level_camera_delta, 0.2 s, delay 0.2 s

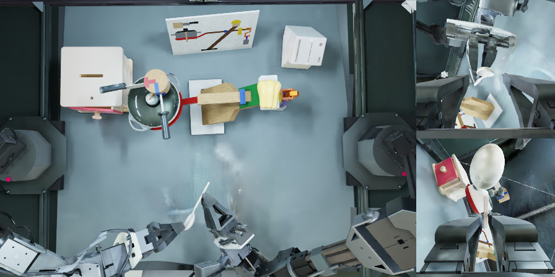R 4 681 -98, -59 -7 80, 34 -92 17, 5. L -60 634 -158, 82 56 14, -47 79 -40, 46. Camera 848, 1 100 5, 100 -1 0

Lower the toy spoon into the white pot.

R499497498499499502495 L517511506501500499501
